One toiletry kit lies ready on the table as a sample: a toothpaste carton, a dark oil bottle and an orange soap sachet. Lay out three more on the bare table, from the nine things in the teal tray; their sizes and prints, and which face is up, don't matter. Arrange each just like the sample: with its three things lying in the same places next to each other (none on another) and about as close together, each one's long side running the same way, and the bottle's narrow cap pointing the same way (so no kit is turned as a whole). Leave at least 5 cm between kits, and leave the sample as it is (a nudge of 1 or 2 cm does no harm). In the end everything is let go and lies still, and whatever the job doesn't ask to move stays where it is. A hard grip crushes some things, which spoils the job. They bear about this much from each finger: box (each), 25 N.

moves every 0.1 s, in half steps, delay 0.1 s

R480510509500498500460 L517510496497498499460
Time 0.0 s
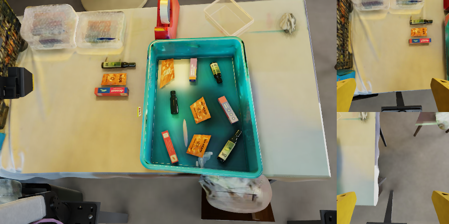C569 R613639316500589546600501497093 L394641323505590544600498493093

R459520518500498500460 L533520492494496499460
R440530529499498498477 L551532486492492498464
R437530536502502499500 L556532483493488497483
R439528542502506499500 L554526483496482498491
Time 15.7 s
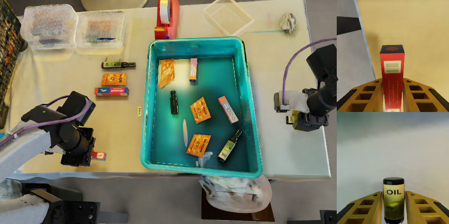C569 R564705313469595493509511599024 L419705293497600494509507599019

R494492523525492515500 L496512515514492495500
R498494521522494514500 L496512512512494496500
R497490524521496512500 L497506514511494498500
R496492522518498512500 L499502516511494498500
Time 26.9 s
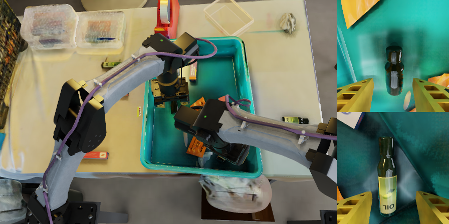C569 R520709296523597499581480444052 L480710332501599486600500507046

R497518509 L501516497
R497516507 L501514497
R499514503 L501512497
R502508499 L501510497
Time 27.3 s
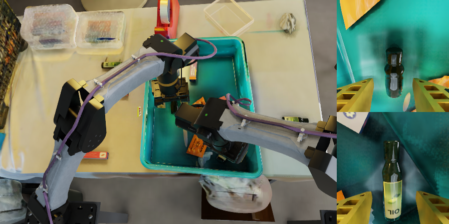C569 R519711297522598499580482443052 L480711332501599486600500509046

L501510497
L499510498
L499506498
L501502497
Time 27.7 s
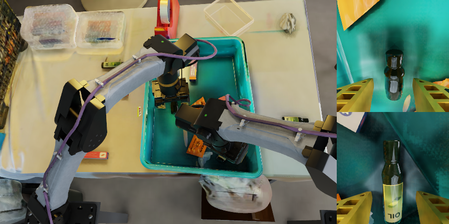C569 R519711297522598499580481443052 L480712332501599485600501509046

hold
hold
R500498500500500500467 L502498499500500500469
R500498500500500500467 L502498499500500500469
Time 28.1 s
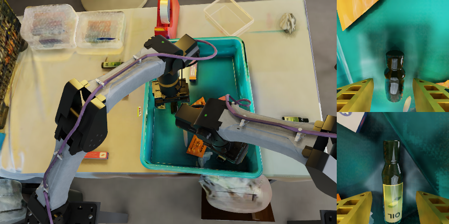C569 R519711297522598499580481443037 L480712332501599485600501509032

R500498500500500500483 L500498500500500500484
L500498500500500500494
L500498500500500500494
L500498500500500500494
R500498500500500500506 L500498500500500500504
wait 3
R491470501500500500508 L500472500500500500508
R483442500 L500444500
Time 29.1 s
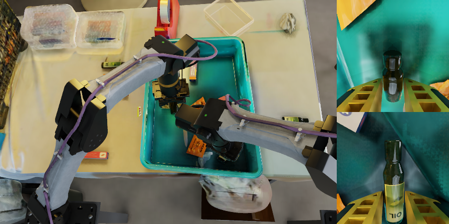C569 R519711297522598499580481443024 L480712332501599485600501509023

R476416500 L500418500
R478408496 L495404496
R496412491497500492500 L489402488498500501500
R506416484496500491500 L483406482497500502500
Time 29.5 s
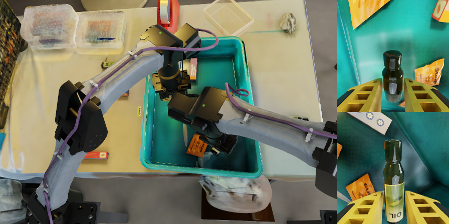C569 R513697301516599502580488441024 L482700335504599489600497509023

R518418483499500496500 L479406480500502500500
R518414488504500502500 L476400483507504495500
R533428509506508505500 L460410481507520495500
R538422534511514509500 L446406481511534495500
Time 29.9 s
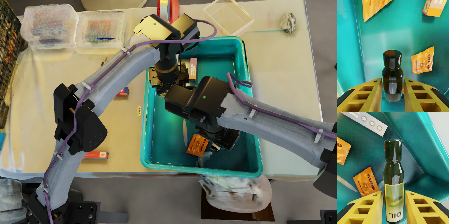C569 R515690300519598500579485440024 L481692333504599489600497508023

R547428558515522511500 L433416480509546499500
R557438572514528510500 L427436485507552503500
R558448577515530507500 L421456491503554505500
R555454574515528504500 L417470492503556508500
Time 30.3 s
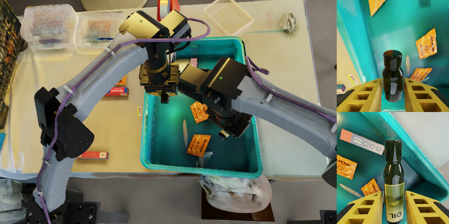C569 R523686310516599500569488429024 L475686330504599489599495487023

R551454574515526504500 L416470490503556508500
R551458574517526503500 L418464491506558505500
R554464575517528503500 L421460494509560503500
R557474575514528500500 L421462498512560499500
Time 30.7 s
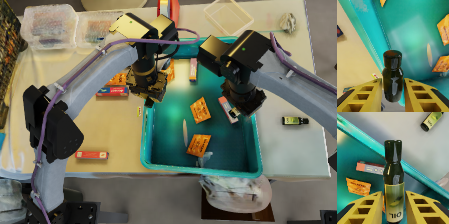C569 R531682321513599502557494418024 L464687327496599484593498463023

R555478576513528501500 L423468502515560497500
R553482577513528501500 L427472507515560494500
R555492576513528501500 L432476510517560493500
R554498575512528499500 L436478513517562493500
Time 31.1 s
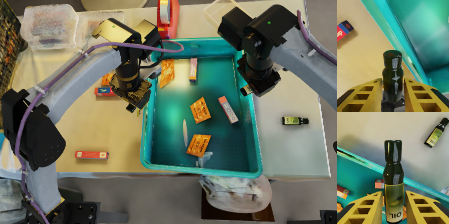C569 R539679333510599505543500410024 L453687324493598484581497441023

R552496576513528501500 L436484513517562496500
R550494580516528501500 L436488513517562496500
R552500579514528503500 L435494511517562496500
R552508579513528501500 L433500512517562496500
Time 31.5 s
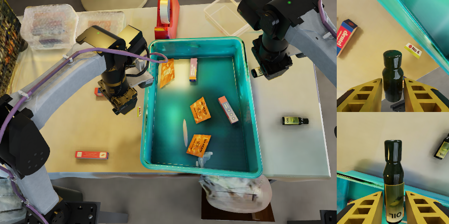C569 R548679345508599508528505404024 L444689323490599486562495422023

R549522575510526500500 L434504514515562497500
R547532572510526500500 L437508514515562497500
R545538569510524500500 L437510514515562497500
R541538574515524504500 L436510513515562497500
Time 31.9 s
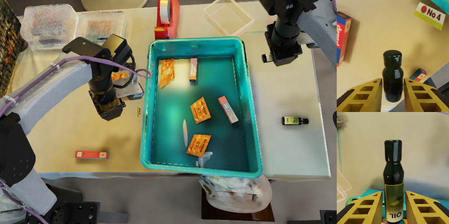C569 R557685354509599507513506401024 L434694321488599488540494408023

R535538583519524506500 L437508514515562497500
R535540585520524508500 L438510516516562499500
R523560572513520505500 L441520516514560500500
R510568556507514503500 L445526516513554501500
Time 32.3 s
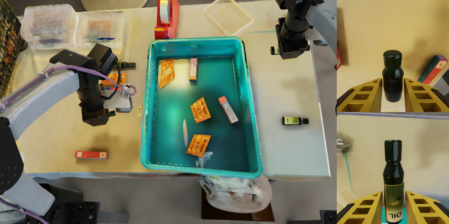C569 R564692363509599509500510400024 L425699319487599491515493401023

R497550541507506503500 L460516520513542501500
R492542530506502501500 L474516523514530500500
R489534522506500501500 L487514523516520499500
R488536518 L488518518514514500500
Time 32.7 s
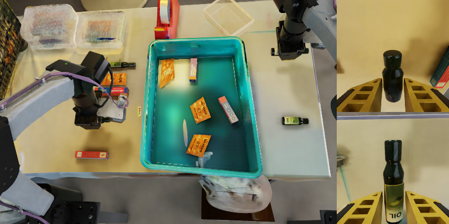C569 R565700367509599508497509400024 L421705319487599493500493400023

R491544516500500500500 L488516518513510501500
R492542513 L488512518513508501500
R491532516 L487510516511506502500
R490520514 L487512513509504503500
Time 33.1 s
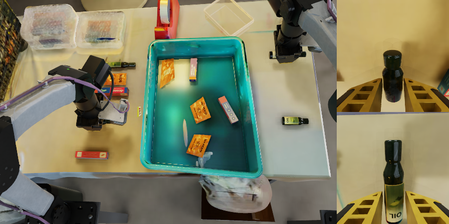C569 R565706366510599505496505400024 L421709320487599496497496400023

R490518514504498502500 L486512512507504503500
R491520511 L485514510507504503500
R490520514 L484516509505504504500
R490522514 L486514507505504504500
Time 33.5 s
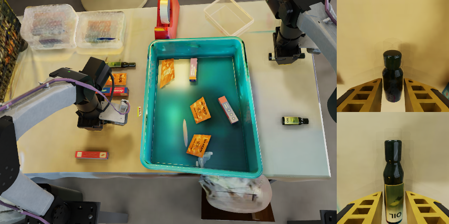C569 R565708367510599505496505400024 L421711320488599498497497400023

R492520513 L486508507503504505500
R492518510 L486504507505504504500
R491516508 L486502507503504505500
R493516507 L486502507503504505500
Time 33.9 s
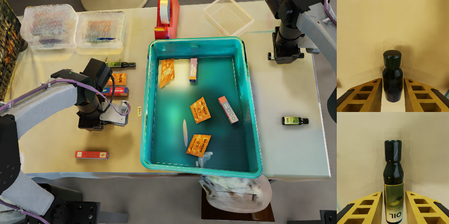C569 R565708367510599506496506400024 L422712321488599498497498400023

R493516507 L485500506503504505500
R495514506 L486500505
R496510505 L489500502
R497504502 L495498503
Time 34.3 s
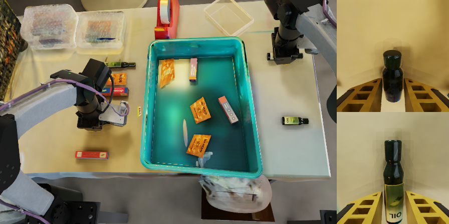C569 R565710368509599507496507400024 L420712321486599499496498400023

hold
hold
hold
hold
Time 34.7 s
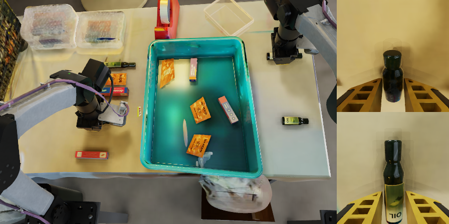C569 R565710368509599507496507400024 L419712322485599499495499400023

hold
R500492500499500498514 L500490500502498499514
R500484500499500498508 L502482499502498499506
R500454500504500499500 L503458501
R504424495508500502500 L503434501
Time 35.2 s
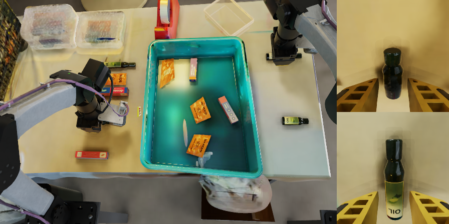C569 R564710369509599508496508400033 L419712321485599499495499400030

R503400491511498502500 L512414506
R498374489517496503500 L520406511501500497500
R483362475515490504536 L533420513499500496540
R467362459511482502536 L541434510495498496540
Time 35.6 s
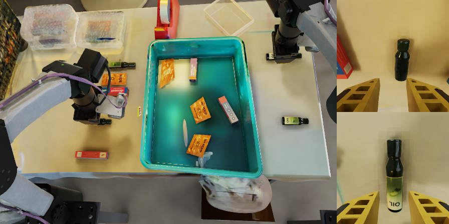C569 R564704369508599510496511401050 L421701326487599503495503400048

R451380444504474502519 L554446511494498495538
R442400430497468499500 L559458515493496493518
R443408428497466499500 L561470514488496494509
R446404428498468501500 L564474512487494492500
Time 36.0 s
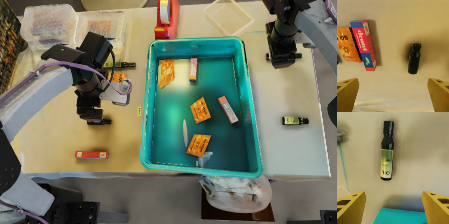C569 R555695361507599509510508401068 L429693333489599507493507400085

R447398430502468503500 L567472512489494491500
R448400429502468503500 L567470512489494491500
R448416424499466503500 L567470512489494491500
R446432421497464502500 L567472512489494491500
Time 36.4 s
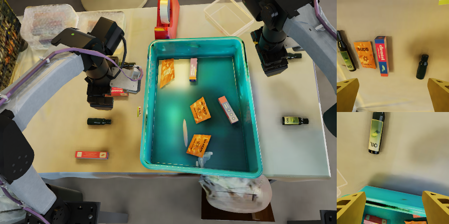C569 R545688353505599509526507404068 L438688339493599508494508401085

R446444418496464501500 L567474510489496491500
R446448421497464502500 L566474508487496492500
R445446424498464504500 L567476510487496492500
R445444424499464506500 L567480510487494492500
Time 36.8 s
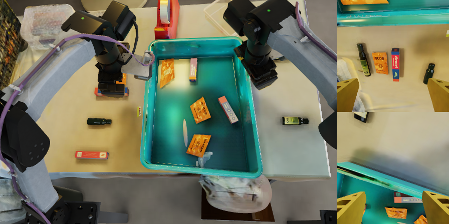C569 R535688342506600504543501410068 L447682346497599510494510401085

R445442426501464504500 L569488508487494492500
R446444425501466504500 L569494508487496492500
R446446425500466507500 L571498507488496489500
R448448424499466506500 L571502507489496488500
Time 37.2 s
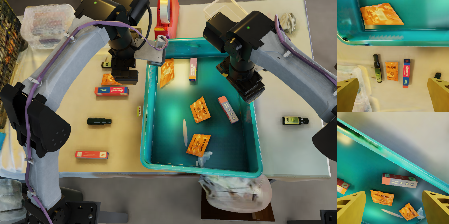C569 R525688332505600502558499419068 L457679353501599512494512401085

R449452426499466506500 L571502507494496485500
R448458429499466506500 L572504509500496483500
R451472429498466504500 L572514509502496482500
R454484432497468502500 L575522517505498479500
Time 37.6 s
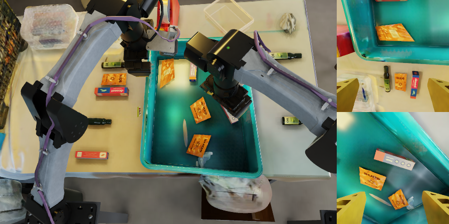C569 R515689322504600501571498430068 L465679357507599515495515401085

R456498436498468504500 L570544520500498483500
R453508438498468504500 L566562522497496485500
R448514441499468506500 L555578516493496490500
R438508448501470512500 L547582509491496494500
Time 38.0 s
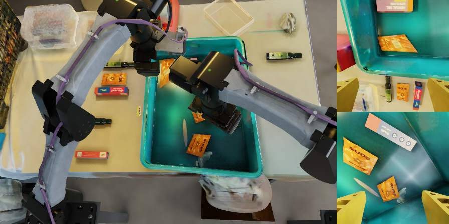C569 R508693311506600498581494442068 L470686360509599514496515401085

R455504466502478511500 L541556503493498493500
R464516472501482509500 L536556499491498494500
R471522479502484506500 L535556498491498494500
R471524479502484506500 L536554499493498493500
